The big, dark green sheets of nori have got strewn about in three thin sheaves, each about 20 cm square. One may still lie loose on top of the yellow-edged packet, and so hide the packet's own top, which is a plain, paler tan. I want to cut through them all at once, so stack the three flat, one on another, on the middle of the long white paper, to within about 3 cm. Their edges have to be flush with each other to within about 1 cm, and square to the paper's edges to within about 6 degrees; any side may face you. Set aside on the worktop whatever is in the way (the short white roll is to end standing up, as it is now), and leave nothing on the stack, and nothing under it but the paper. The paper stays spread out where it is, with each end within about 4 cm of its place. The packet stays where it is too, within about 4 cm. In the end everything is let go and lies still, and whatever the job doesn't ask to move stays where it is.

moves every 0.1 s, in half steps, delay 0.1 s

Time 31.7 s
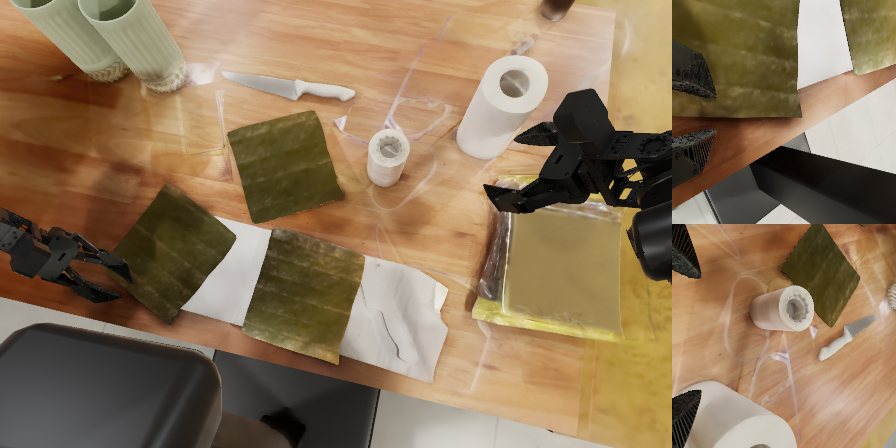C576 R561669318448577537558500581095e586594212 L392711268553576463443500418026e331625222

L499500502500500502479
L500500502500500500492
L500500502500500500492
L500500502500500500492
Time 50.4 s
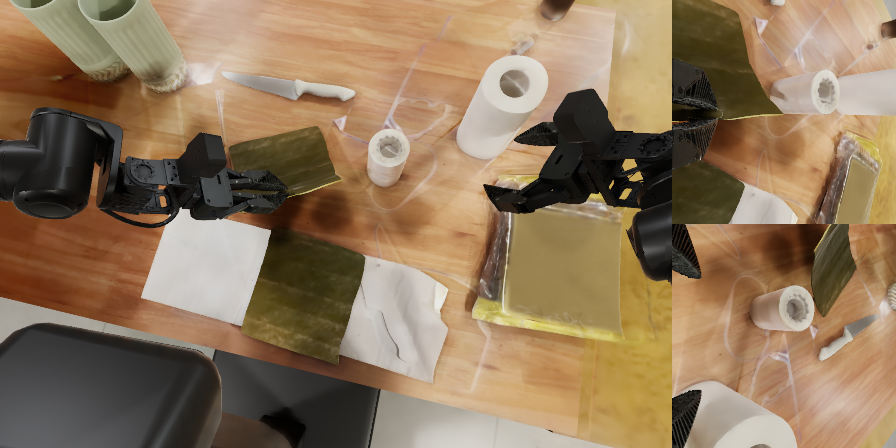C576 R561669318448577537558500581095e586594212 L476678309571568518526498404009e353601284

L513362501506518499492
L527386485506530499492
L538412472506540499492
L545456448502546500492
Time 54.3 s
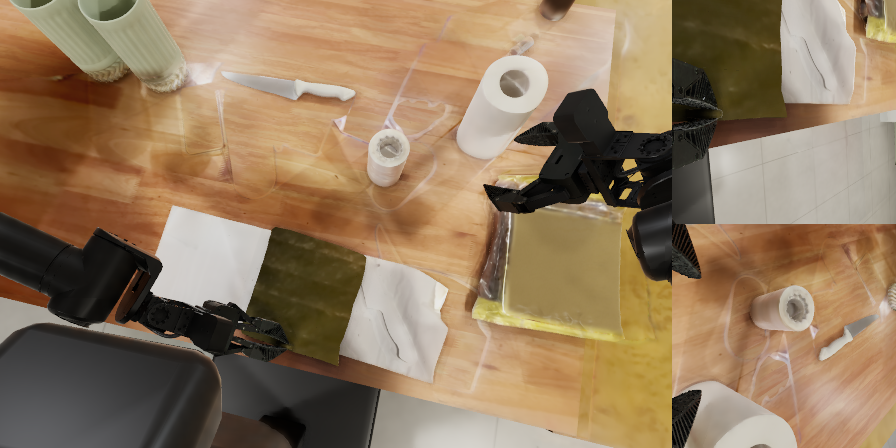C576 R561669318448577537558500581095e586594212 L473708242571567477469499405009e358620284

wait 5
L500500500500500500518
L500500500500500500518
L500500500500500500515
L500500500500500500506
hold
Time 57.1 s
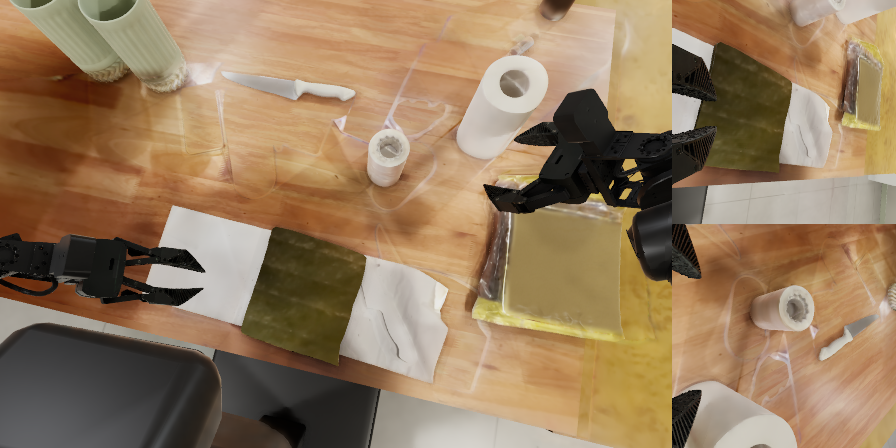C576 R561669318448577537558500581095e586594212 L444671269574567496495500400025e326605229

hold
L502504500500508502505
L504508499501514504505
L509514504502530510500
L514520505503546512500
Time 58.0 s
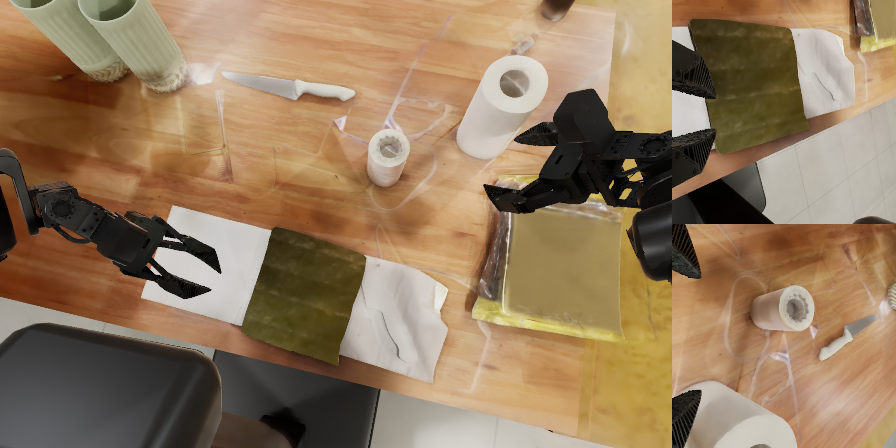C576 R561669318448577537558500581095e586594212 L448678269555576466447500415030e336600263

L518534508512564514500
L520534507514564513500
L520534507515564511500
L520534507514564507500
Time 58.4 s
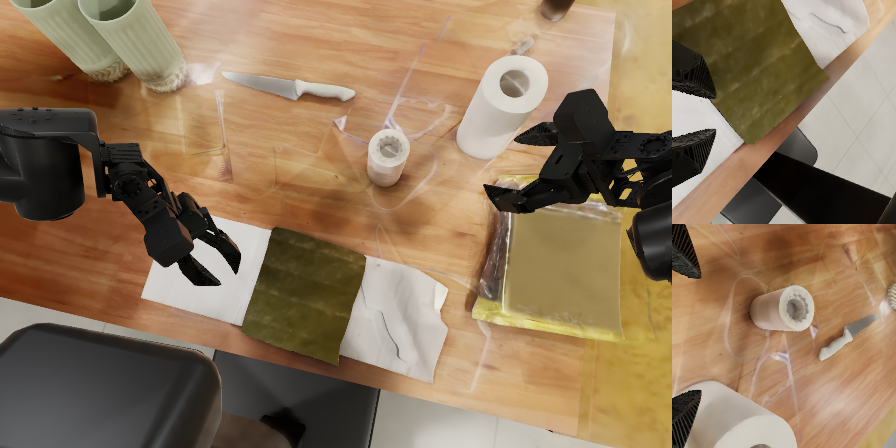C576 R561669318448577537558500581095e586594212 L451685271527584454414500449030e355597285

L520534505516564504500
L520536507517564504500
L522534505515562502500
L522534505515560501500
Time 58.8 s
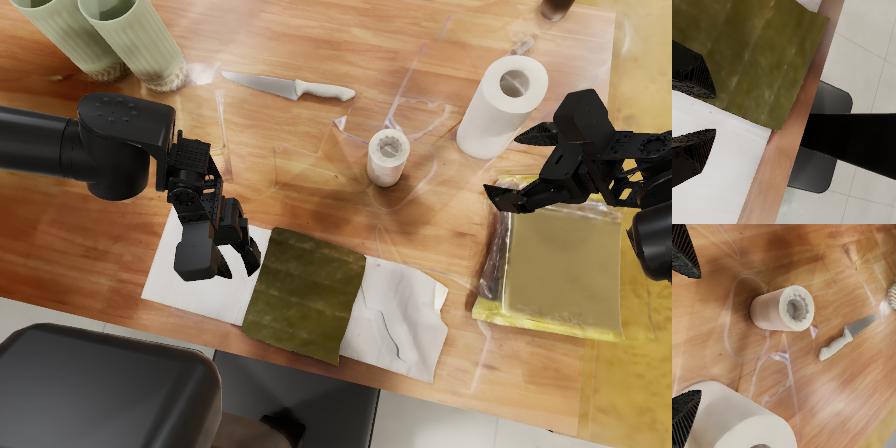C576 R561669318448577537558500581095e586594212 L454692273503591458400501495030e374597296

L517544504512548499500
L513552501510536500500
L505548497504520499500
L504538493498506500500
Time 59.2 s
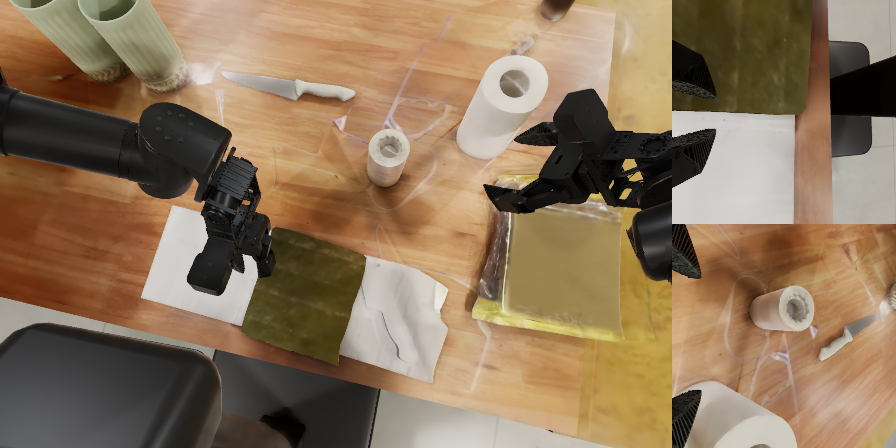C576 R561669318448577537558500581095e586594212 L457701275491594468404500527030e387600300

L501522496
L501508494
L503502495
L503502495
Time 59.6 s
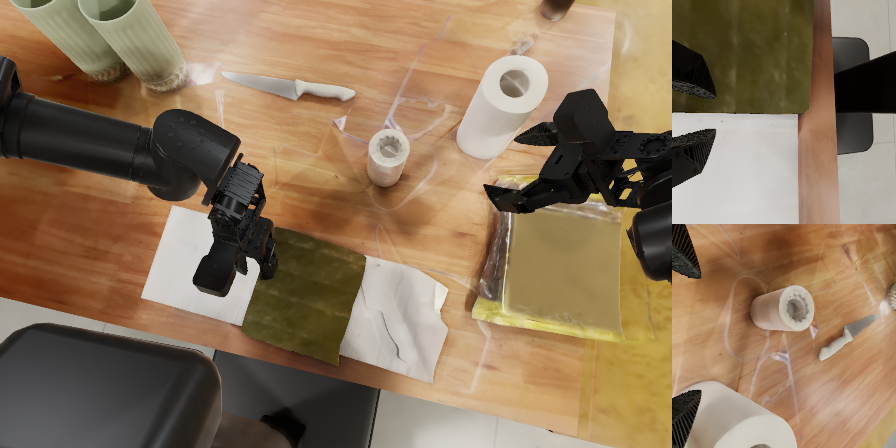C576 R561669318448577537558500581095e586594212 L457704275490594467404499528030e390603301

L501502496
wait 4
L501512498
L501524498500502498500
L500528498
L500524500
L500512500500500500470
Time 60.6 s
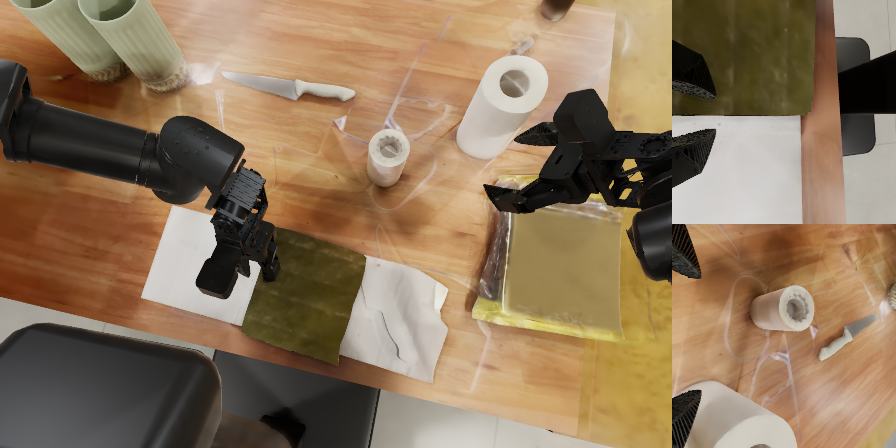C576 R561669318448577537558500581095e586594212 L458709274491594467404501529030e390605301

L500504500500500500470
L496502501500500502479
L496502501500500502492
L496502501500500502492
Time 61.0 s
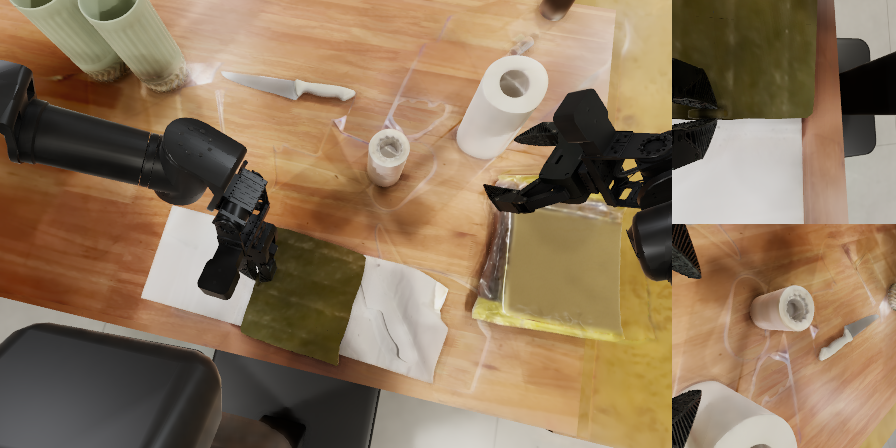C576 R561669318448577537558500581095e586594212 L458710274491594467404501529009e391606301

L496502501500500502492
L497502503
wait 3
L496496501
L494492501500500498492
L487492505
L482494511
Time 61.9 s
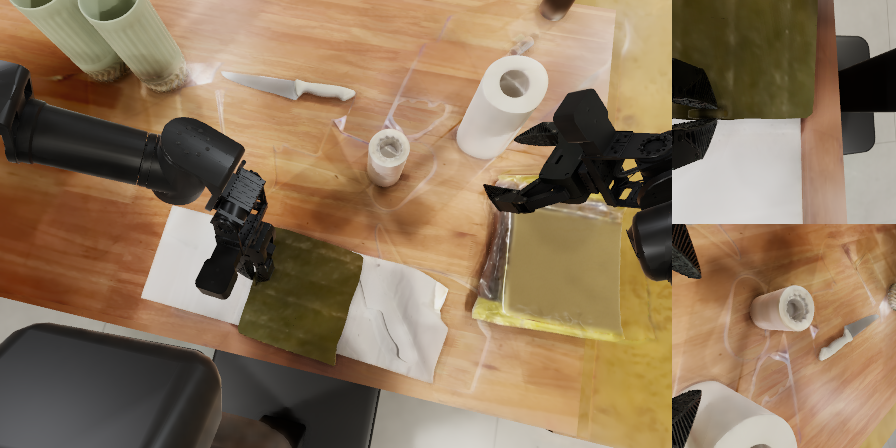C576 R561669318448577537558500581095e586594212 L457709274490594467404500529009e390605300

L484496510
L488496509
L495496505
L502496501
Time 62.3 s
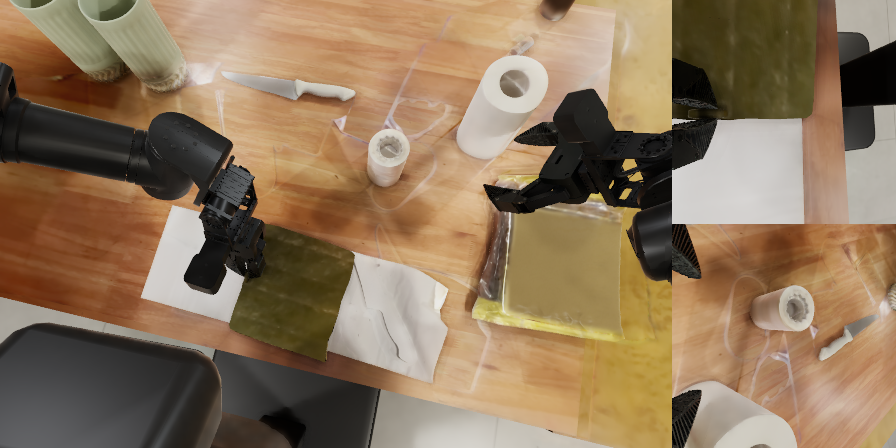C576 R561669318448577537558500581095e586594212 L453709276490594467404500529009e387605300

L506496501
L506496501
L506496501
L506496501
L504496501
L504498501
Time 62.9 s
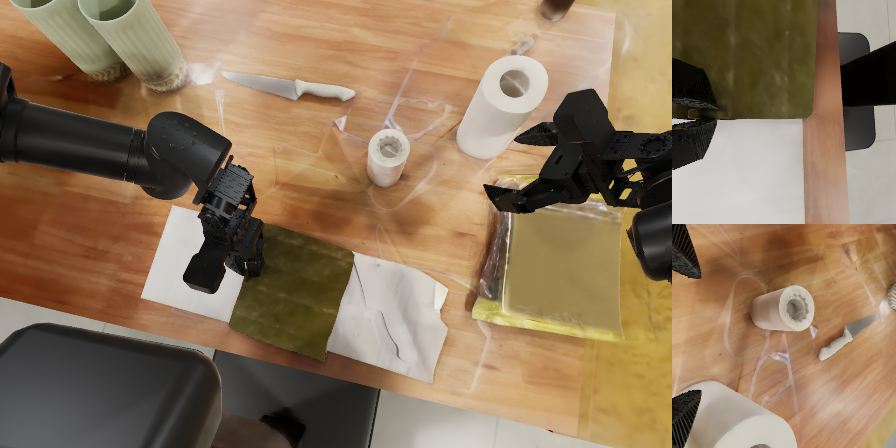C576 R561669318448577537558500581095e586594212 L453709276491594467404501529009e386605300

hold
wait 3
L500500500500500500518
L500500500500500500518
L500500500500500500515
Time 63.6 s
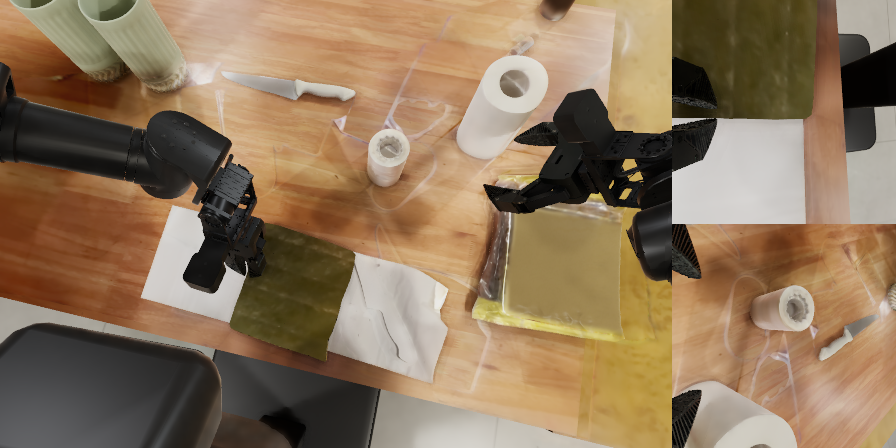C576 R561669318448577537558500581095e586594212 L453709276491594467404501529015e386604300

L500500500500500500506
hold
hold
hold
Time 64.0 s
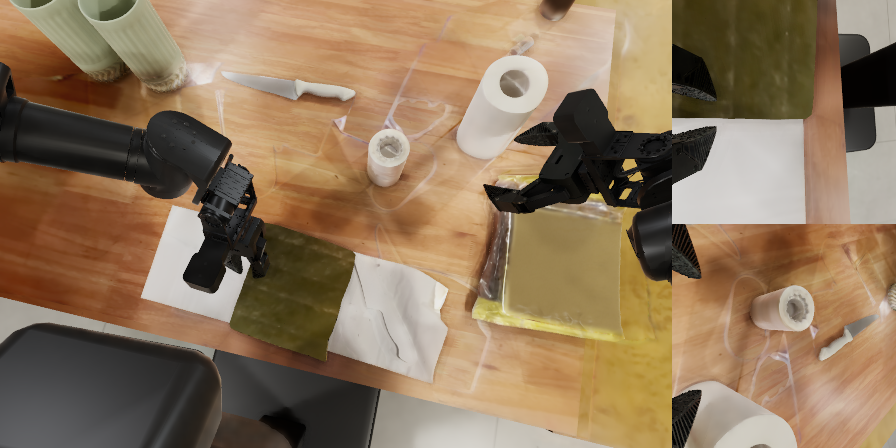C576 R561669318448577537558500581095e586594212 L453709276491594467404501529025e386604300

hold
L500486500
L500474500
L493446506
L485426508
L461432524
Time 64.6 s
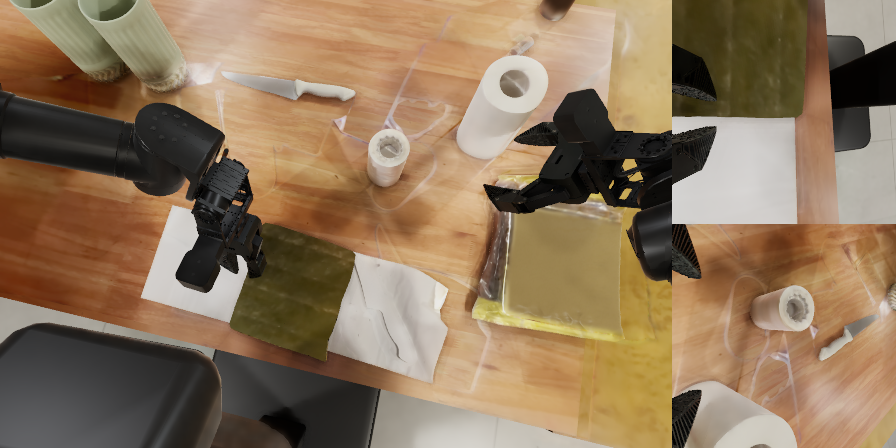C576 R561669318448577537558500581095e586594212 L452701276491594466404501529025e383601299

L435446537
L409458547
L395464552
L399472551
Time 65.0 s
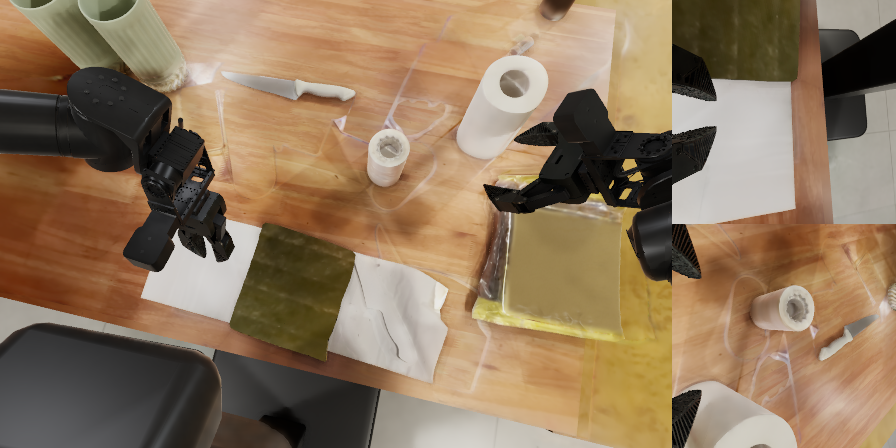C576 R561669318448577537558500581095e586594212 L438690283491594466405502530025e370595295

L412476546
L440484531
L462490522
L482496511
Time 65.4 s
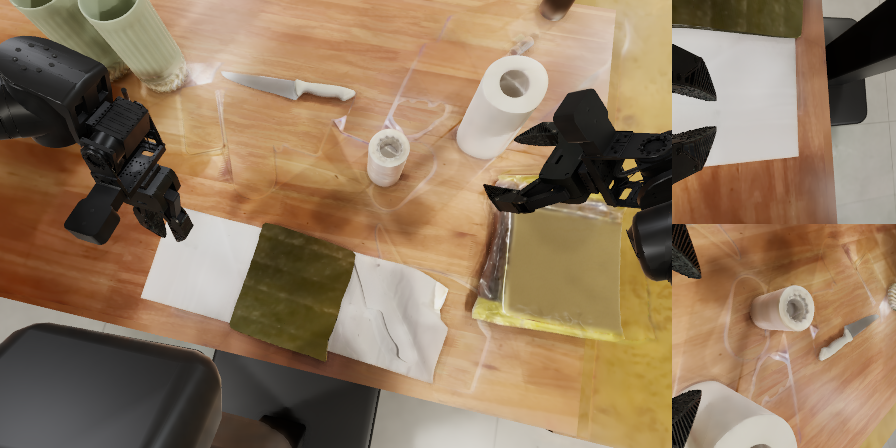C576 R561669318448577537558500581095e586594212 L423686290492594467404502529025e359593289

L493498504
L496500501
L496500499
L496500499
hold
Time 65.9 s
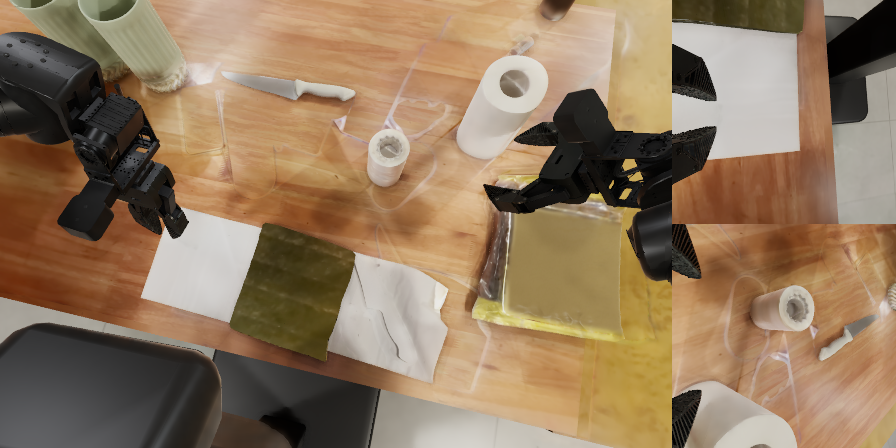C576 R561669318448577537558500581095e586594212 L421685291492594467404502529025e358593288

hold
hold
hold
hold
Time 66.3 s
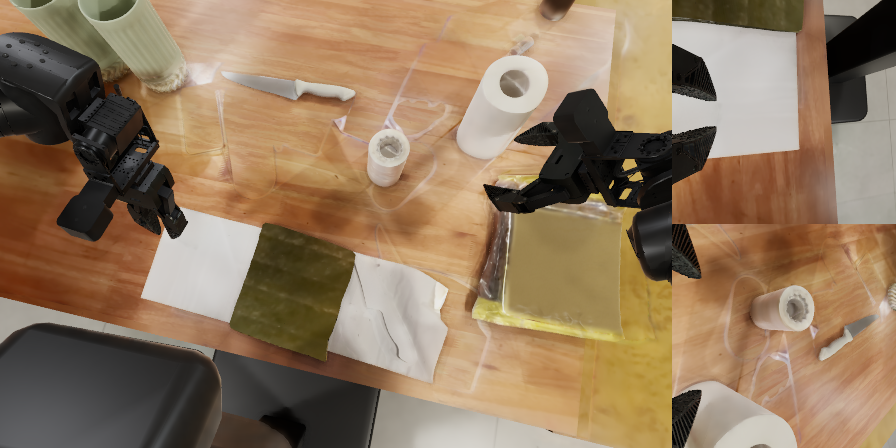C576 R561669318448577537558500581095e586594212 L421685291491594467404501529025e358593288

hold
hold
hold
hold
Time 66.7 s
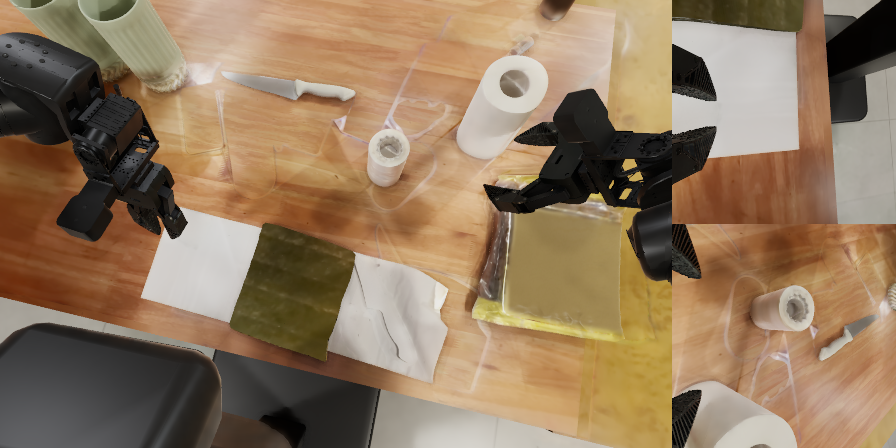C576 R561669318448577537558500581095e586594212 L421685291491594467404501529025e358593288

hold
hold
hold
hold
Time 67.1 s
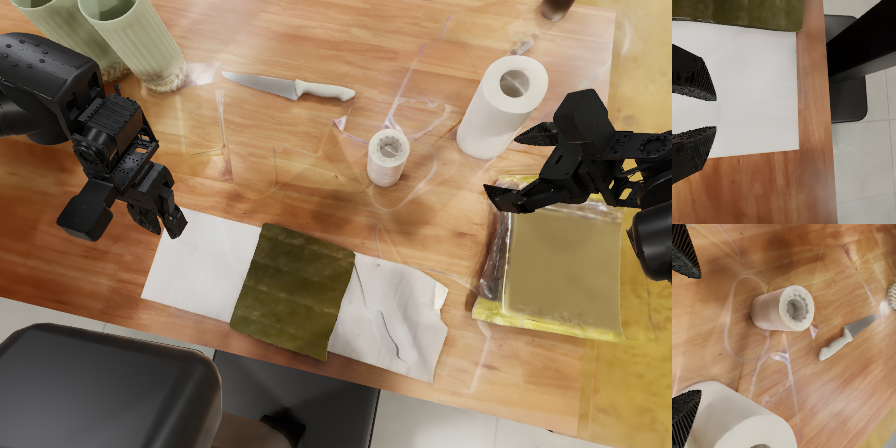C576 R561669318448577537558500581095e586594212 L421685291491594467404501529025e358593288

done
